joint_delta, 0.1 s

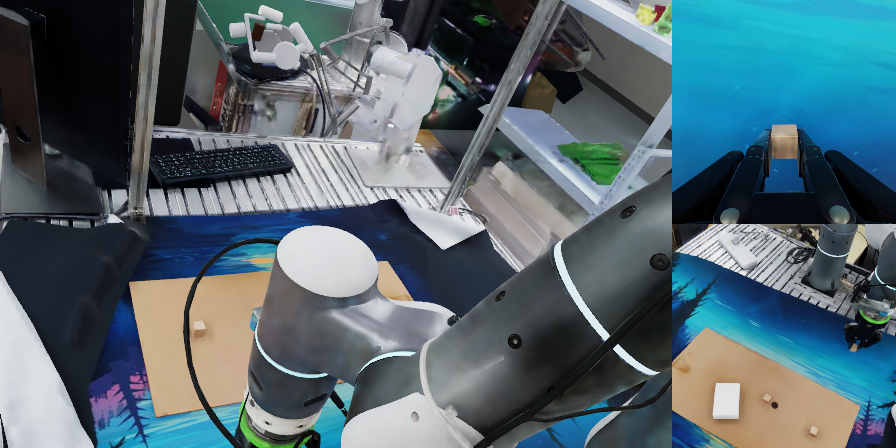R joints 55 -12 3 147 3 66 41, 271 237 39, -6 -2 -100, 23 -97 0, 19. Camera -45 476 812, 68 -45 -58, -34 -89 29

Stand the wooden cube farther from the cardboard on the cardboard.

R500508500499499496502481
